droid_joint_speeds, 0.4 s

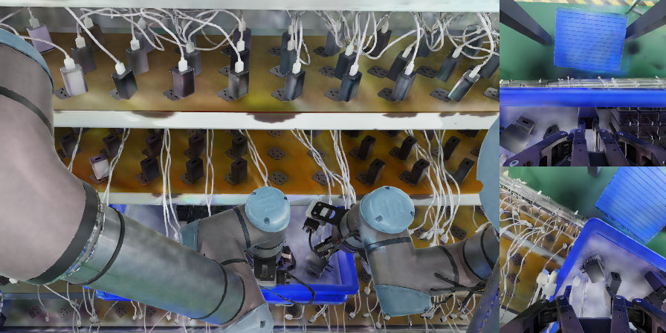R joints 99 -77 149 -185 -89 -18, 390 -197 -87, 40 9 -91, -45 89 -11, 51. L joints 21 -61 119 -152 -80 -66, 360 -35 -139, 20 0 -98, 4 100 0, 15. Camera -110 6 661, 71 -2 -70, -1 -100 1

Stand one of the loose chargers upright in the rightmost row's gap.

[0.00, 0.00, 0.00, 0.00, 0.01, -0.01, 0.41, 0.01, -0.01, 0.06, -0.05, 0.00, 0.01, 1.00]
